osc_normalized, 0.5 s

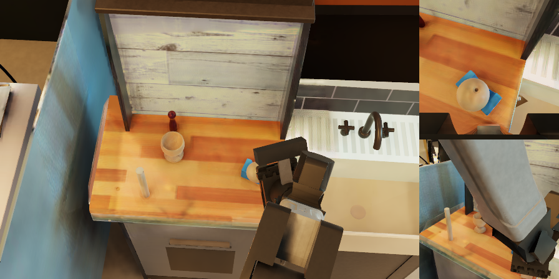R 300 -42 18, 66 23 -71, 33 -94 0, 25. Camera -128 63 1017, 48 3 -88, 5 -100 0

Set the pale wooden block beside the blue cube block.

[-0.003, 0.001, -0.001, 0.009, -0.005, -0.006, 0.61]
